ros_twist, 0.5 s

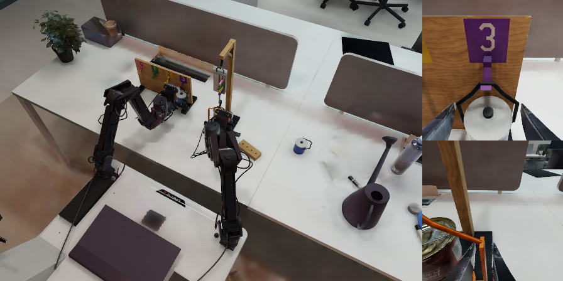R 456 -56 111, 98 6 -20, 6 -100 1, 20. L 496 231 101, 99 5 -10, 5 -100 0, 74. Camera -399 -448 1189, 53 30 -80, 49 -87 0

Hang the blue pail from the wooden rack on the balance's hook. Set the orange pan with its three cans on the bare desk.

right_twist: {linear: {x: 0.000, y: 0.001, z: 0.000}, angular: {x: 0.00, y: 0.00, z: 0.00}}
right_gripper: {position: 0.000}
left_twist: {linear: {x: 0.000, y: 0.000, z: -0.001}, angular: {x: 0.00, y: 0.01, z: 0.00}}
left_gripper: {position: 0.023}
